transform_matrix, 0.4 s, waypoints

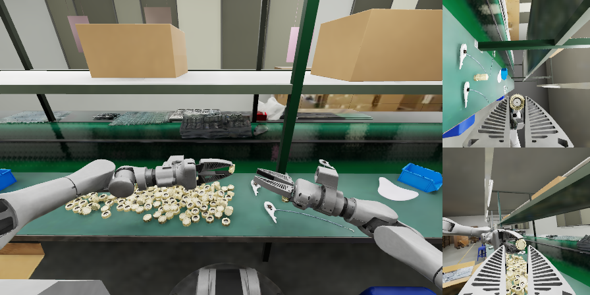R 234 -101 227, 37 91 17, 93 -36 -10, 43. L 282 1 223, 23 -97 -2, -3 -3 100, 29. Base. Camera -242 26 576, 89 0 -46, 0 -100 0
right matrix: 0.035 0.929 0.369 0.234 -0.192 -0.356 0.914 -0.101 0.981 -0.103 0.166 0.227; gripper: 0.043
left matrix: 0.974 -0.028 0.227 0.282 0.226 -0.026 -0.974 0.001 0.033 0.999 -0.019 0.223; gripper: 0.029
base: 0.000 0.000 0.000

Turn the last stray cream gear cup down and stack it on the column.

right matrix: -0.020 0.942 0.336 0.226 -0.302 -0.326 0.896 -0.065 0.953 -0.084 0.291 0.245; gripper: 0.044
left matrix: 0.946 0.142 0.293 0.259 0.259 0.213 -0.942 0.015 -0.196 0.967 0.165 0.251; gripper: 0.000
base: -0.001 0.000 -0.001
